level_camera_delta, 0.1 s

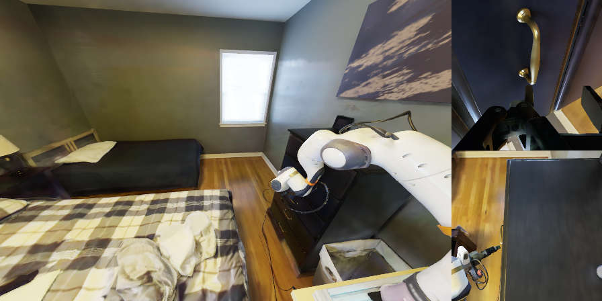R 546 685 790, 68 43 59, -50 87 -6, 50. Camera 353, 1 46 89, 100 -2 0

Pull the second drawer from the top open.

R503500501500501500499
